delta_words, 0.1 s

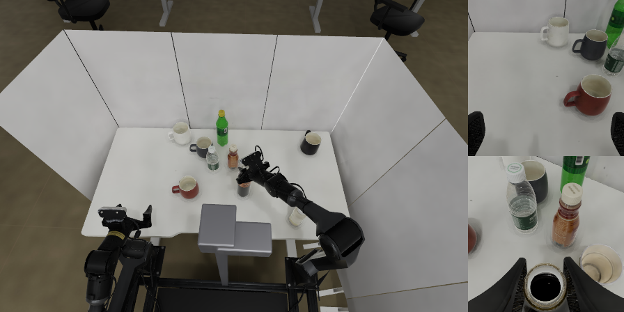R 57 859 504, -44 62 65, 83 0 56, 29. L -327 810 309, 5 49 87, 100 -3 -4, 100. Camera 1083, 2 84 55, 100 -2 0

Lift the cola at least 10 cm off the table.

R up 26 near 2 tipaway 0 close 29 L right 22 away 6 tipaway 1 cw 10
